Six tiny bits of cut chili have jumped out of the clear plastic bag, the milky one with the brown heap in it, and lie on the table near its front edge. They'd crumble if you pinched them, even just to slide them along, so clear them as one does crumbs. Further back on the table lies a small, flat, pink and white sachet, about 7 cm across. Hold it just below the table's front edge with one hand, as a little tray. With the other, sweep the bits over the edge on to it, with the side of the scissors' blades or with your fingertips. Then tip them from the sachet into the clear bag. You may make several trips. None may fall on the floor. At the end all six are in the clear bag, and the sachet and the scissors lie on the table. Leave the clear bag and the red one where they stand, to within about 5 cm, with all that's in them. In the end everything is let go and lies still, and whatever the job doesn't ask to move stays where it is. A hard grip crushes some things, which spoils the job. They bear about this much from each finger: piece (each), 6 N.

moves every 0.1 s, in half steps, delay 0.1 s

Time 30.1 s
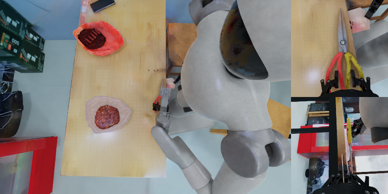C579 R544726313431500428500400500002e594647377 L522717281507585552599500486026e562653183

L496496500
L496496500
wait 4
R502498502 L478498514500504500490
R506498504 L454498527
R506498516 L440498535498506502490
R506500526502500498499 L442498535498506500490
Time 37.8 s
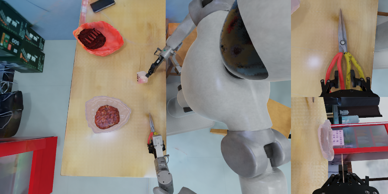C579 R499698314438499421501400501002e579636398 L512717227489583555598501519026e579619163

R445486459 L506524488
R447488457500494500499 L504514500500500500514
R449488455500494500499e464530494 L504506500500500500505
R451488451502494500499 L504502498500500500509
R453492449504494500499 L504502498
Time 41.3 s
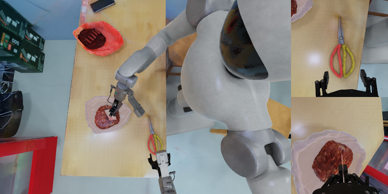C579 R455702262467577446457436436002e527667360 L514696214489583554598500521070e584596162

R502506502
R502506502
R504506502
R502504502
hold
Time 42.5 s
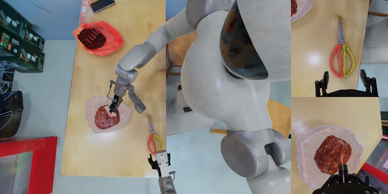C579 R456695267467578447457437435002e526665365 L514696214489583554598500521070e584596162

R499478560496500506499
R501494568494502506499
R507504572494502506499
R509508574496502504499e541460579
R509508574496502504499e539452577
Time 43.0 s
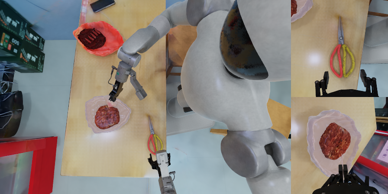C579 R457690282462572442460431439002e532658381 L514696214489583554598500521070e584596162

R505508576496502504499
R509510576494500504499
R509514572494502504499
R511522570496502502499
R509530562496500502499
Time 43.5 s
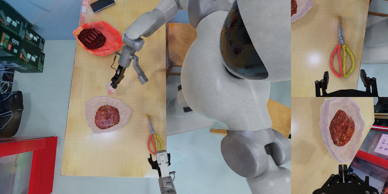C579 R457691299458566438463425445002e542647397 L514696214489583554598500521070e584596162

R505540562496502502499
R503550558496502502499
R503556554496502502499
R499558552494502502499
R499558550494502502499
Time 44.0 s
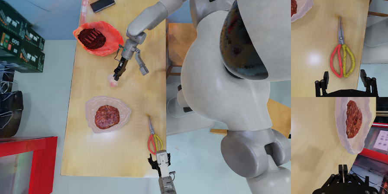C579 R457700312455561435466421449002e549640402 L514696214489583554598500521070e584596162

R499554544496502502499
R500550536494502502499
R500540520
R502532508
R500512500500502500514
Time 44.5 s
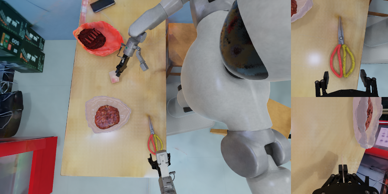C579 R457712321453558433468418452002e551640402 L514696214489583554598500521070e584596162

R500502500500502500513
R506498504498500500521
R510498508498500500513e500482510
R522494528500500500519e506462524
R533490542502498500513
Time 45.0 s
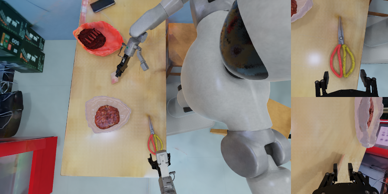C579 R458712323452557433467418454025e552638403 L514696214489583554598500521070e584596162

R531476540502500498520
R526462530500500498514
R520446518500498500520
R518444514502498498513
R518440510502498498519
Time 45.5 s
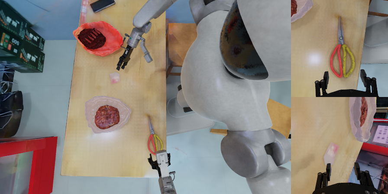C579 R462702331452556433468417454054e554624410 L514696214489583554598500521070e584596162

R518442510502498498513
R518472504502500498509
R512496502
R506502500e498494502
Re494492502
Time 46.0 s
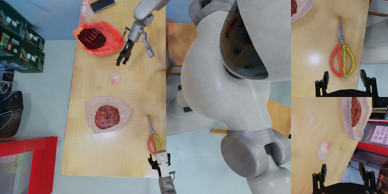C579 R464693332452557433468418453070e556616412 L514696214489583554598500521070e584596162

hold
hold
hold
hold
hold
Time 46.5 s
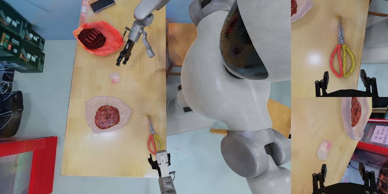C579 R465693332452557433468418453070e556615412 L514696214489583554598500521070e584596162

hold
hold
hold
hold
hold
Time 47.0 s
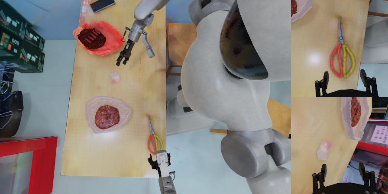C579 R465693332452557433467418453070e556615412 L514696214489583554598500521070e584596162

hold
hold
hold
hold
hold
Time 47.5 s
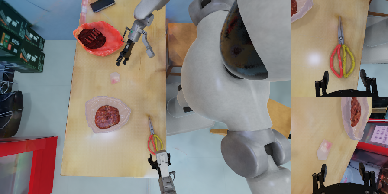C579 R465693332452557433468418453070e556615412 L514696214489583554598500521070e584596162

done
